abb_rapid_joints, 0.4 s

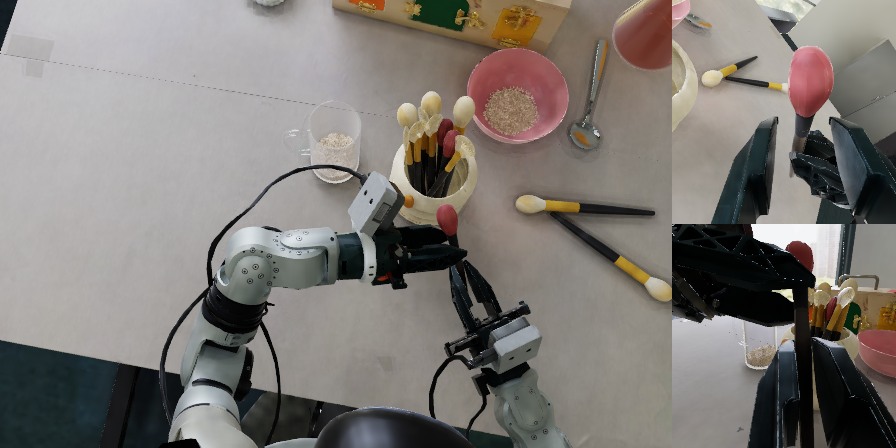R joints -5 -40 36 -17 27 -23 -2, 269 -46 132, 77 62 17, 63 -78 -3, 9. L joints -35 19 1 -15 -88 70 10, 289 -24 159, 38 -90 -19, -59 -40 70, 33. Camera 91 54 908, 24 6 -97, 25 -97 0
T_ROB_R: MoveAbsJ [-4.7,-40.2,36.1,-16.8,27.4,-22.7,-2.5], vmax, fine, tool0;
T_ROB_R: g_MoveTo 9.2;
T_ROB_L: MoveAbsJ [-35.0,19.2,1.3,-14.7,-88.3,70.3,9.5], vmax, fine, tool0;
T_ROB_L: g_MoveTo 33.4;

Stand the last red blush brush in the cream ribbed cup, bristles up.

T_ROB_R: g_MoveTo 0.0;
T_ROB_L: MoveAbsJ [-35.4,19.0,0.9,-14.1,-87.5,70.0,9.2], vmax, fine, tool0;
T_ROB_L: g_MoveTo 0.0;
